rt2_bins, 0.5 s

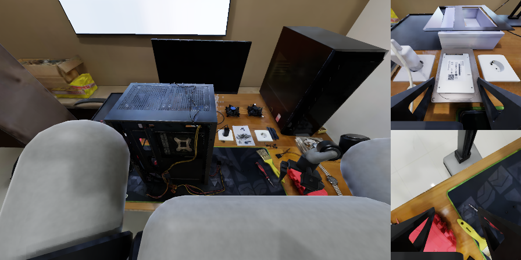R 289 -331 77, -36 21 -91, 52 86 0, 89. L 593 452 32, 87 -3 -49, -4 -100 0, 89. Base. Camera 62 61 634, 70 0 -72, 0 -100 0

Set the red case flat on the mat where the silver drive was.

0 128 128 128 128 128 128 0 125 122 145 126 123 128 0 128 128 128
